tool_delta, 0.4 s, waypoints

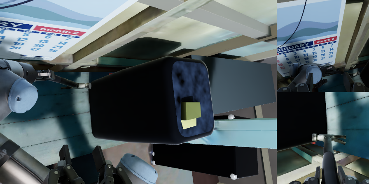R 249 820 186, 79 59 17, -60 80 -3, 32. L 161 336 -40, 6 67 74, 100 1 -8, 54. Camera 1044, 63 76 16, 77 -64 0

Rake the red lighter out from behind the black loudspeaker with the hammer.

R491509511508497495468 L500500500500500500499
